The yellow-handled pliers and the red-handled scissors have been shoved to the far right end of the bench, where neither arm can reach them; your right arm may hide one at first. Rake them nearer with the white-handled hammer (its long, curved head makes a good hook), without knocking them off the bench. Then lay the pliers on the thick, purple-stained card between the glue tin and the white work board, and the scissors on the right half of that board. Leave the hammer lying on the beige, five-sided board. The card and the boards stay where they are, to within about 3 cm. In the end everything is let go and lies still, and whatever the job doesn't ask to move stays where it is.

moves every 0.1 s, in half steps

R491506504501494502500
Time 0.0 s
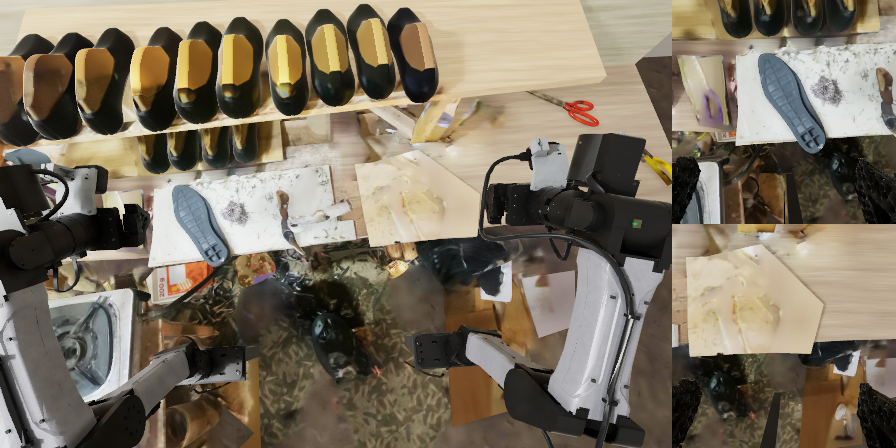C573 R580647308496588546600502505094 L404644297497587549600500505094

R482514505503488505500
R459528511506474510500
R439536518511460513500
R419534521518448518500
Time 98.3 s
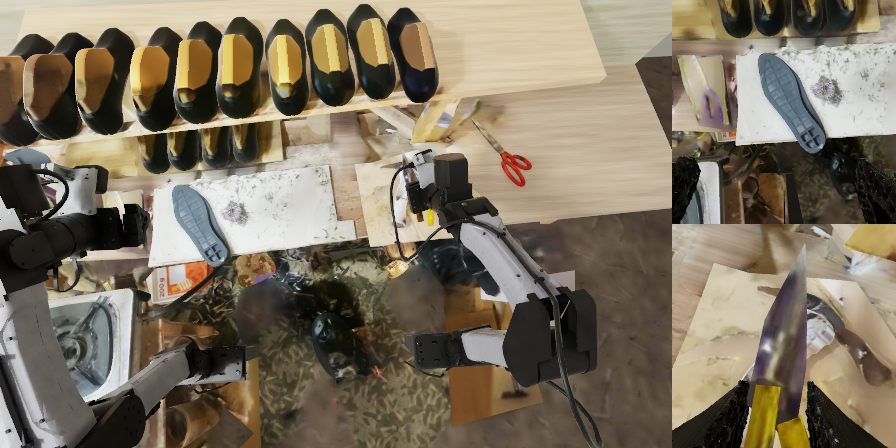C573 R548698336479579557594500534036 L404644297497587549600500506094

R440498527513512499490
R422500528511510499490
R433500531511508499490
R436500536511512499490
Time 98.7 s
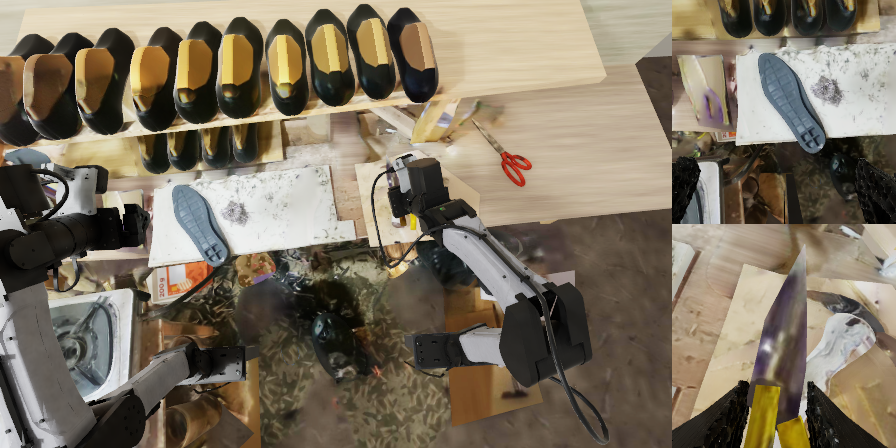C573 R538699334480580556594499535036 L404644297497587549600500506094

R432494541515514500490
R412490540515512500490
R427492540514510502490
R428492540514510502490
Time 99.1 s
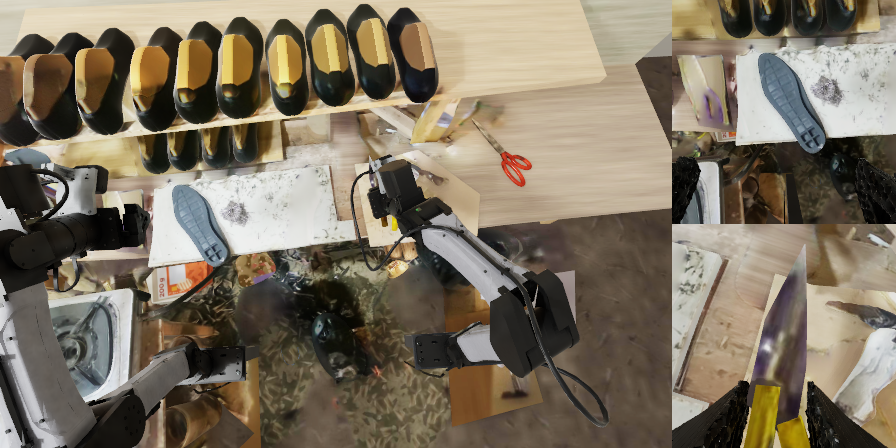C573 R527700334480580557594498535036 L404644297497587549600500506094

R429496538515512500490
R411496535515510500490
R424498533512510501490
R427498531512510501490
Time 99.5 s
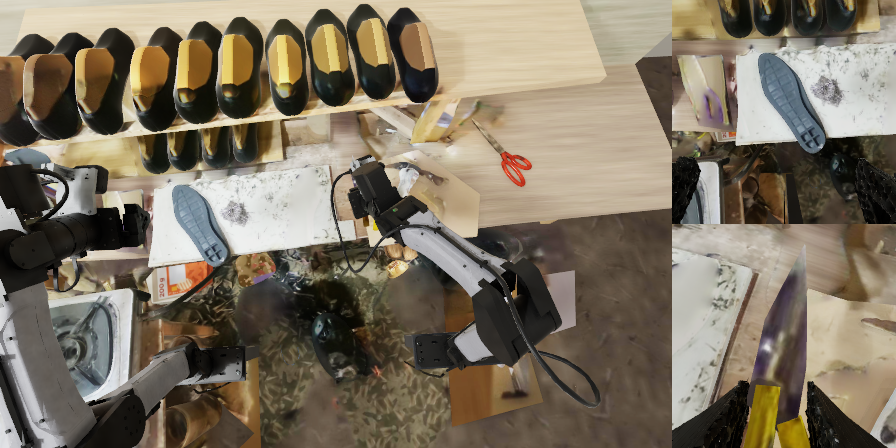C573 R515700334480579558594498535036 L404644297497587549600500506094

R427500531510512501490
R409504526511510499490
R426508521509510498490
R429512517507510498490
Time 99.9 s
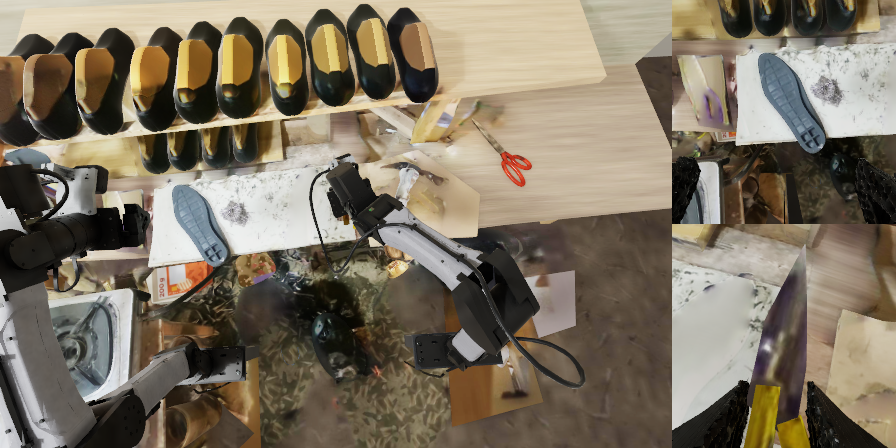C573 R503699335479578559593499536036 L404644297497587549600500506094

R430514520507512496490
R415514522507512496490
R429514517507510498490
R430518513505510497490
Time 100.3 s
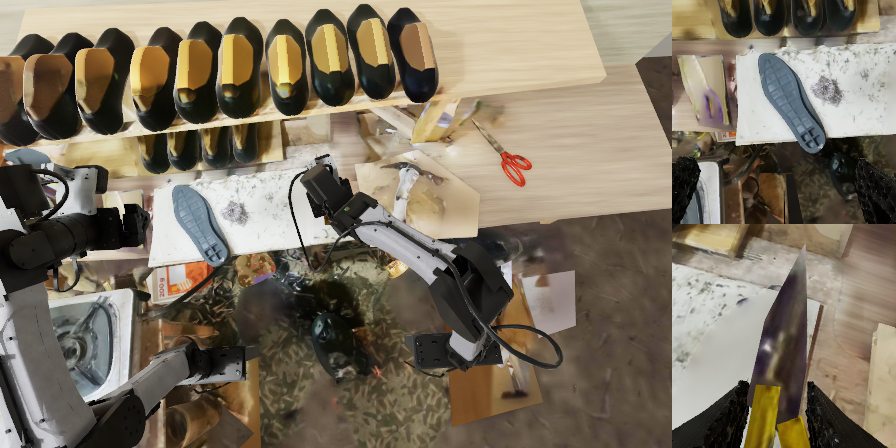C573 R492700335479578559593499536036 L404644297497587549600500506094

R429520515505510495490
R414522517507510496490
R435522511507510496490
R440540508505510495490
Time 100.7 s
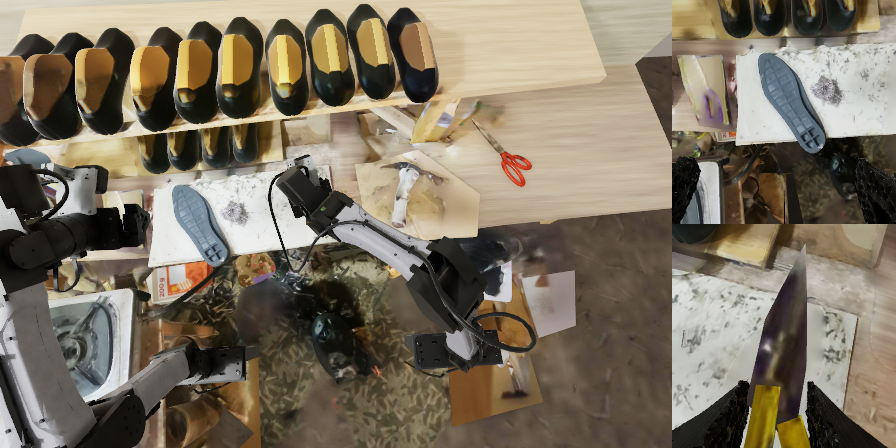C573 R481700335478577559593499536036 L404644297497587549600500506094

R442554513506510493490
R447552518508510494490
R459568513508510494490
R472570511507510496490
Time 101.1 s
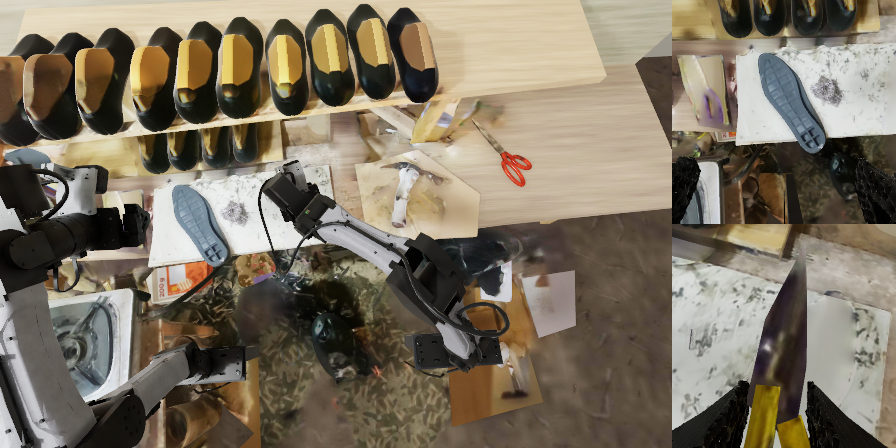C573 R474707334480579558594497535036 L404644297497587549600500506094

R474566518509510498490
R473554522512508501490
R473546523514508502490
R473540522513508504490
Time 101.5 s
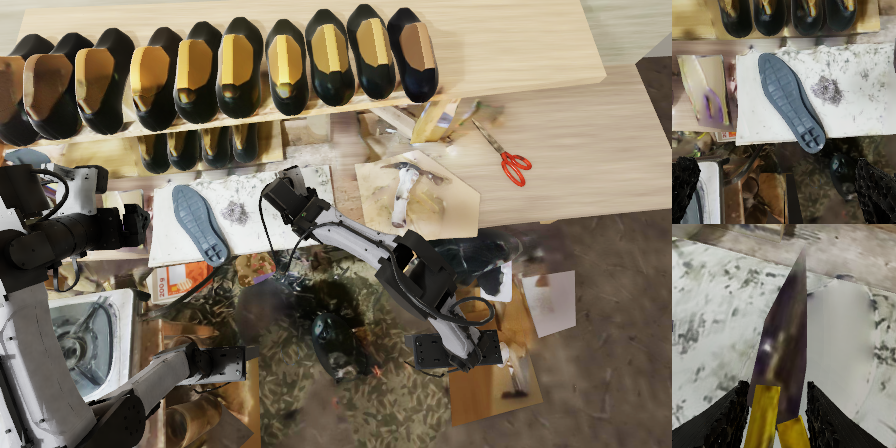C573 R473714335482580557594497534036 L404644297497587549600500506094

R476542520514508502490
R481544517512506501490
R481544515512506501490
R484540514513506499490
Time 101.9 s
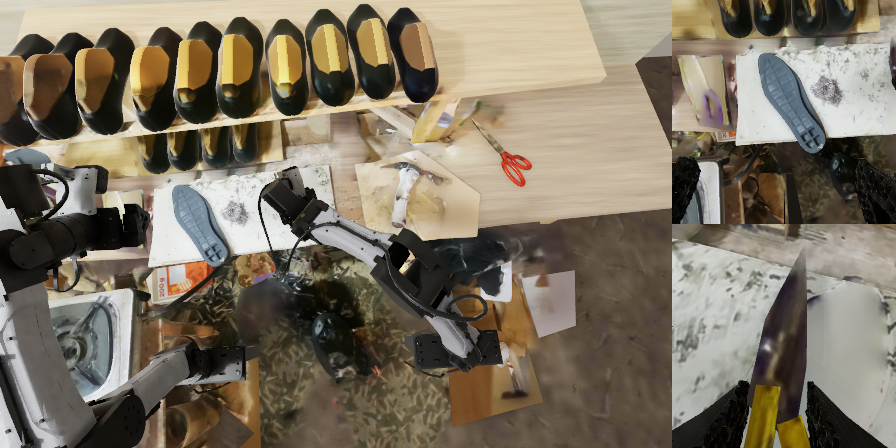C573 R472716335481579558594498534036 L404644297497587549600500506094

R486544513511506499490
R491550510509506496490
R491552510509506496490
R493548509509506496490
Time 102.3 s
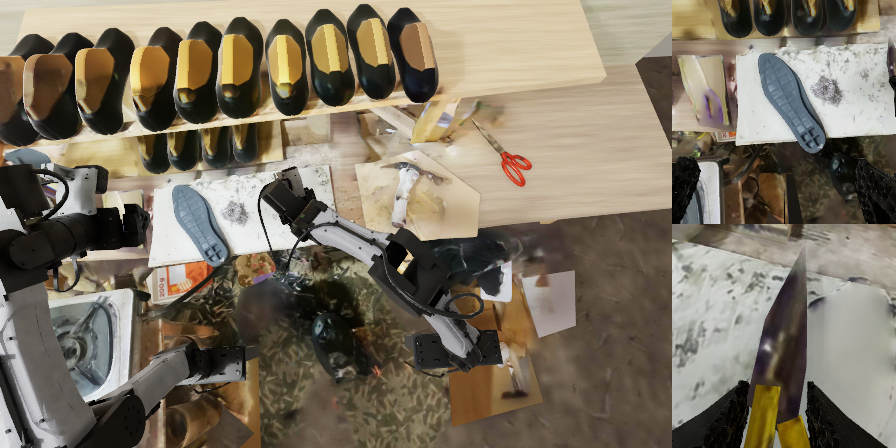C573 R471717336480578559594498534036 L404644297497587549600500506094

R493544509509506496490
R494540507509506496490
R496540507507506496490
R496542507507506496490
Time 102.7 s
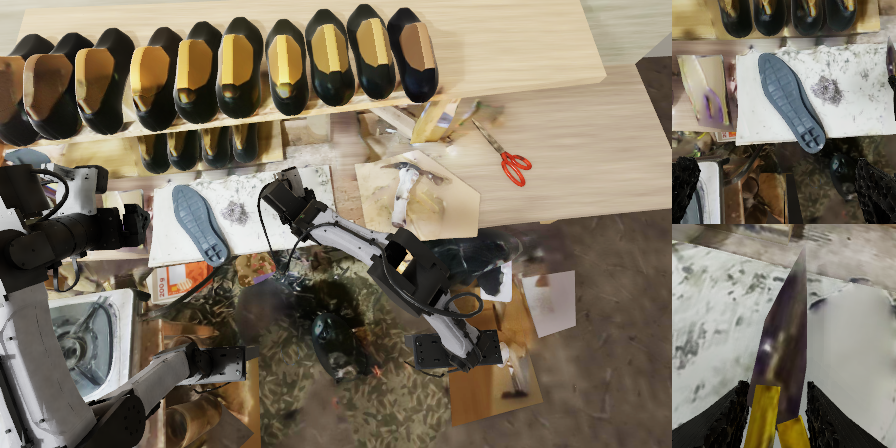C573 R471717336480578559594498534036 L404644297497587549600500506094

R496542505507506496490
R496542505507506496490
R496542505507506496490
R496542505507506496490
R496542507507506496490
R497538503505506495490
R500530500504504495490
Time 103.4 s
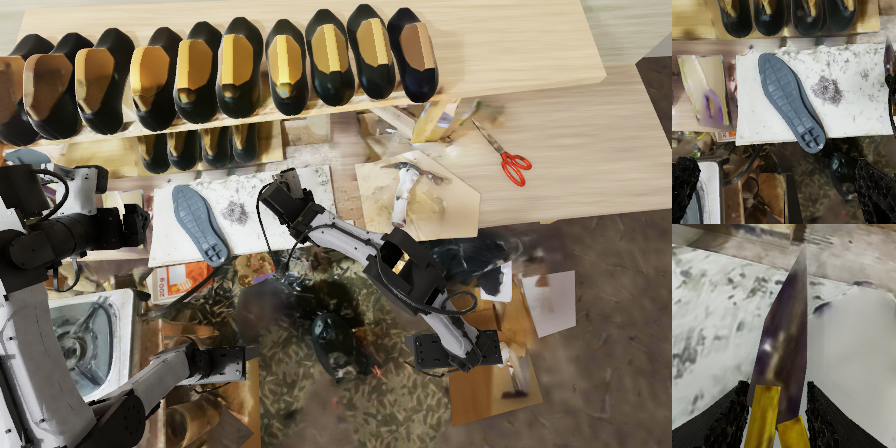C573 R470719337480576562594498533036 L404644297497587549600500506094

R504530499502504494490
R504530499
R504530499
R506530500
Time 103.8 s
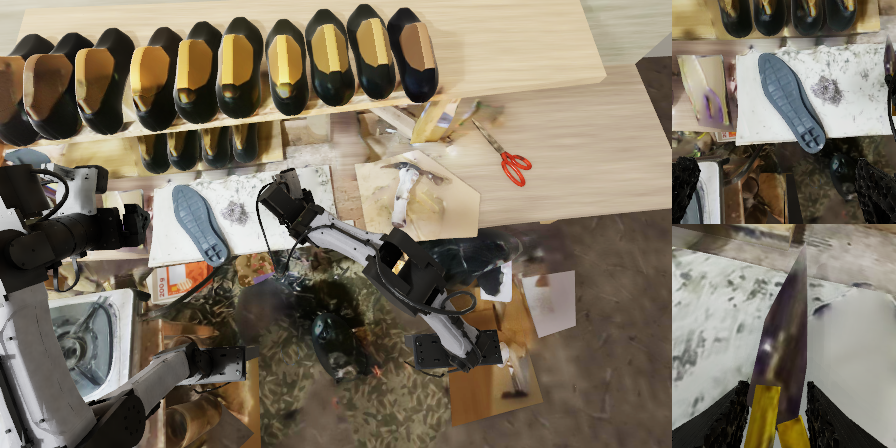C573 R470719337481575563595497532036 L404644297497587549600500506094

R507530498
R507530498
R507530498
R507530498
R507530498
R507530498497502495490
R508530494495500495490
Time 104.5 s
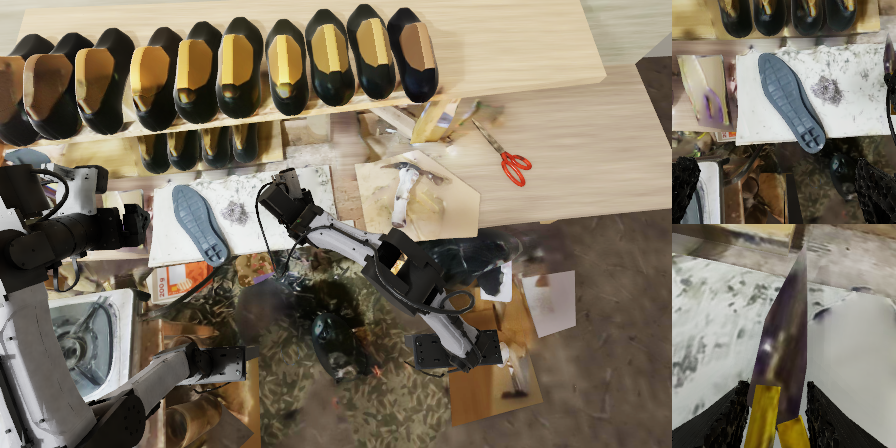C573 R469719338481574565595497531036 L404644297497587549600500506094

R508528494493500494490
R508528492493500494490
R508528492493500494528
R510528493493500494528
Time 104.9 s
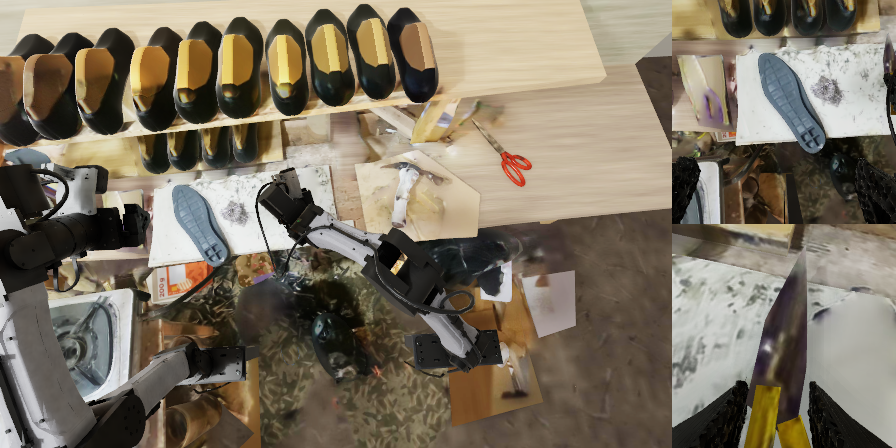C573 R470719338481574565595497530050 L404644297497587549600500506094

R508530492493498494524
R507530490491498493500
R507530490491498493500
R509530490491498493500
R508514486491496493500
R509500484491496493500
R512470479492496492500
R516442473492496492500
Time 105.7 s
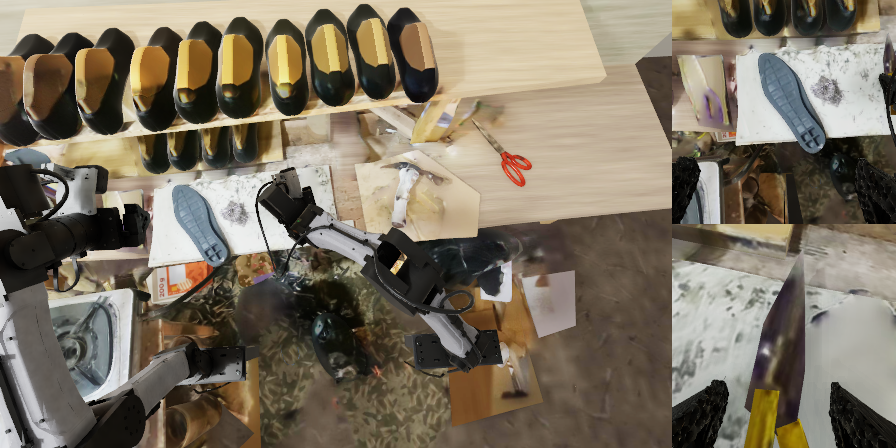C573 R470718338482573566595497530062 L404644297497587549600500506094

R516430471491496493500
R537412473493496494500
R554398480494496498500
R547398486
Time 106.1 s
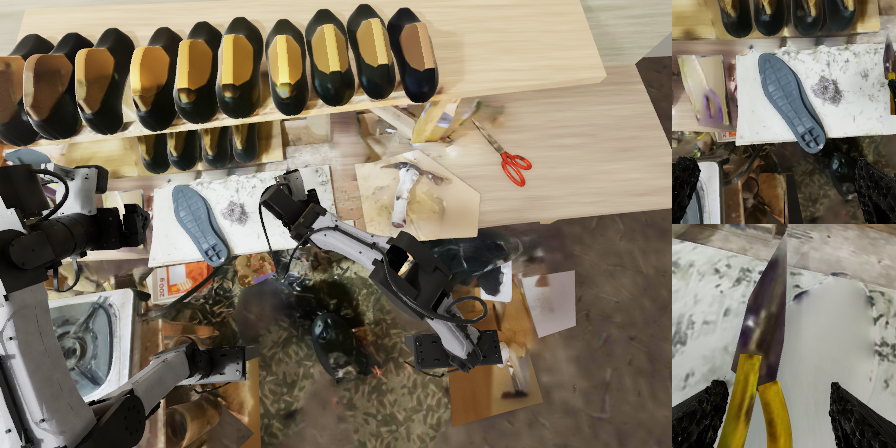C573 R475714334486577562595493530062 L404644297497587549600500506094

R560410494499494504500
R577432501499494504500
R596450504495494503500
R564446508498494508500
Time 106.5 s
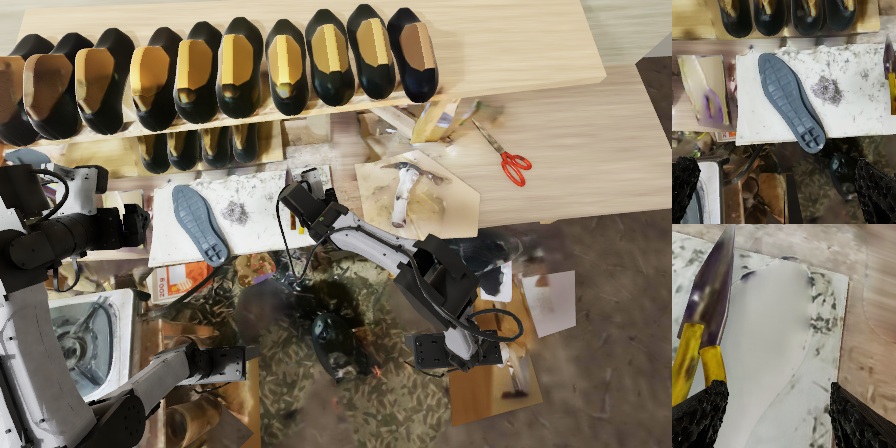C573 R488712333490579560595490529062 L404644297497587549600500506094

R553434513503492513500
R552430508504490514500
R567434504504490514500
R553434511504492514500
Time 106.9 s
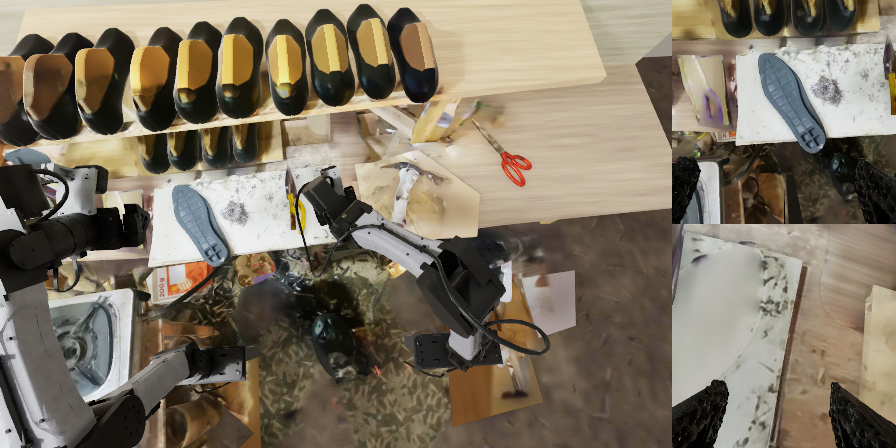C573 R500710333490581558595491529062 L404644297497587549600500506094

R552436515506490514500
R553438511504488514500
R569442507505488512500
R552440508505490512500
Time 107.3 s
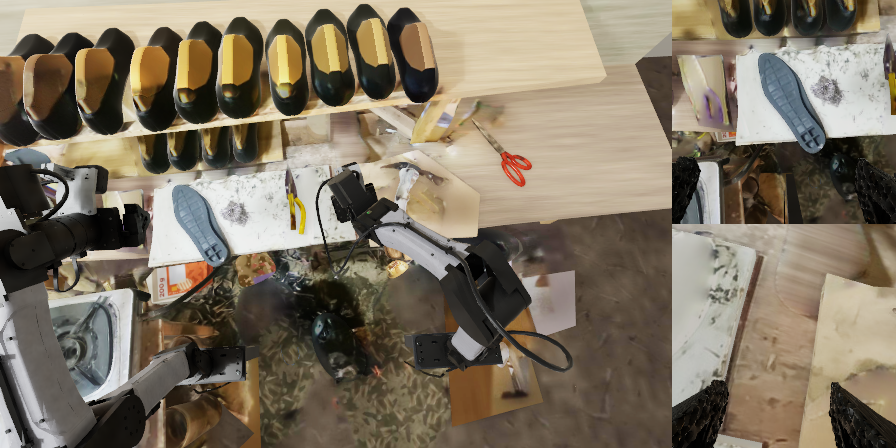C573 R512708334490581557595491529062 L404644297497587549600500506094

R549440510507488512500 L509506505
R552442508507488512500 L518512509498498499500
R571446506505488512500 L523520515
R554446507506490510500 L517518513
